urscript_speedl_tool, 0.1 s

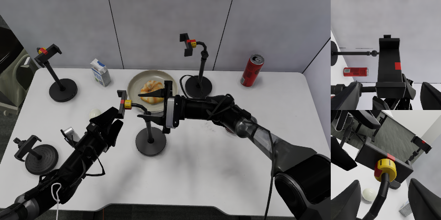R -66 577 353, -97 16 16, 5 -56 83, 48. L -141 581 315, 53 -1 85, 0 -100 -1, 63. Camera 846, -1 86 51, 100 1 0

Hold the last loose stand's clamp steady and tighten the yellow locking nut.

speedl(in_tool([0.003, 0.002, 0.048, 0.00, 0.00, 0.00]), a=5) # right
rq_move(130) # right
speedl(in_tool([0.002, -0.001, 0.020, 0.00, 0.03, 0.01]), a=5) # left
rq_move(104) # left
